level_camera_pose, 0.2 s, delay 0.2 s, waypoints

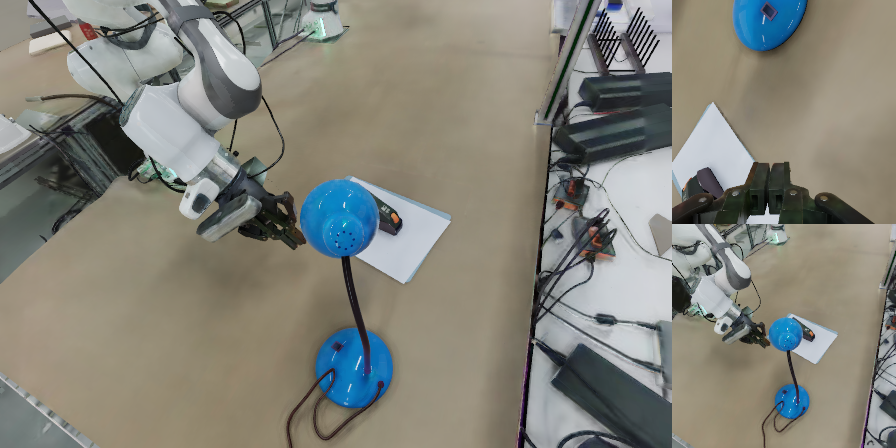R -147 537 429, 50 86 -7, -86 49 -11, 0. Camera 648, -9 75 65, 99 12 0
R463634357550586493414549489000

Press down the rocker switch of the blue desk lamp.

R466637340557581483419558508000
